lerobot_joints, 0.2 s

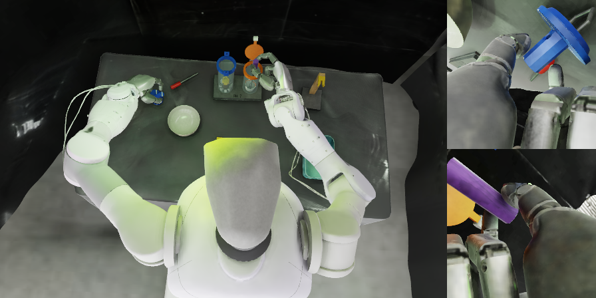R joints 42 -29 41 85 -83 -28 -17, 605 -48 234, 54 80 -27, -83 56 -1, 16, tips -44 -82 196, -43 -106 196, -25 -78 96, -5 -81 91, 14 -87 81. L joints 83 -49 -29 57 -71 -6 14, 561 311 44, 5 -36 -93, 99 13 1, 34, tips -48 73 197, -47 116 197, -26 76 99, -5 79 94, 13 84 83. Camera -35 50 1285, 29 0 -96, 4 -100 1
{"right_j1.pos": 42.3, "right_j2.pos": -28.5, "right_j3.pos": 40.5, "right_j4.pos": 84.7, "right_j5.pos": -83.4, "right_j6.pos": -27.8, "right_j7.pos": -16.9, "right_grip.pos": 17, "right_thumb_x.pos": -43.8, "right_thumb_y.pos": -81.8, "right_thumb_z.pos": 196.2, "right_index_x.pos": -42.7, "right_index_y.pos": -105.7, "right_index_z.pos": 195.9, "right_middle_x.pos": -24.8, "right_middle_y.pos": -77.8, "right_middle_z.pos": 96.4, "right_ring_x.pos": -4.7, "right_ring_y.pos": -80.5, "right_ring_z.pos": 90.6, "right_little_x.pos": 13.6, "right_little_y.pos": -87.0, "right_little_z.pos": 81.5, "left_j1.pos": 83.1, "left_j2.pos": -48.6, "left_j3.pos": -28.8, "left_j4.pos": 57.2, "left_j5.pos": -70.7, "left_j6.pos": -5.7, "left_j7.pos": 14.1, "left_grip.pos": 36, "left_thumb_x.pos": -47.6, "left_thumb_y.pos": 73.5, "left_thumb_z.pos": 196.6, "left_index_x.pos": -46.8, "left_index_y.pos": 115.9, "left_index_z.pos": 196.7, "left_middle_x.pos": -26.3, "left_middle_y.pos": 76.4, "left_middle_z.pos": 98.7, "left_ring_x.pos": -5.2, "left_ring_y.pos": 79.0, "left_ring_z.pos": 93.8, "left_little_x.pos": 13.3, "left_little_y.pos": 84.5, "left_little_z.pos": 83.3}

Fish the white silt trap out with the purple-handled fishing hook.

{"right_j1.pos": 43.0, "right_j2.pos": -27.9, "right_j3.pos": 40.7, "right_j4.pos": 83.1, "right_j5.pos": -83.0, "right_j6.pos": -27.2, "right_j7.pos": -16.0, "right_grip.pos": 0, "right_thumb_x.pos": -44.0, "right_thumb_y.pos": -81.5, "right_thumb_z.pos": 196.3, "right_index_x.pos": -42.7, "right_index_y.pos": -105.9, "right_index_z.pos": 196.0, "right_middle_x.pos": -24.8, "right_middle_y.pos": -77.8, "right_middle_z.pos": 96.4, "right_ring_x.pos": -4.7, "right_ring_y.pos": -80.5, "right_ring_z.pos": 90.6, "right_little_x.pos": 13.6, "right_little_y.pos": -87.0, "right_little_z.pos": 81.5, "left_j1.pos": 83.1, "left_j2.pos": -48.6, "left_j3.pos": -28.8, "left_j4.pos": 57.2, "left_j5.pos": -70.7, "left_j6.pos": -5.7, "left_j7.pos": 14.1, "left_grip.pos": 38, "left_thumb_x.pos": -47.5, "left_thumb_y.pos": 73.8, "left_thumb_z.pos": 196.5, "left_index_x.pos": -46.7, "left_index_y.pos": 115.4, "left_index_z.pos": 196.6, "left_middle_x.pos": -26.3, "left_middle_y.pos": 76.4, "left_middle_z.pos": 98.6, "left_ring_x.pos": -5.3, "left_ring_y.pos": 79.0, "left_ring_z.pos": 93.8, "left_little_x.pos": 13.3, "left_little_y.pos": 84.5, "left_little_z.pos": 83.3}
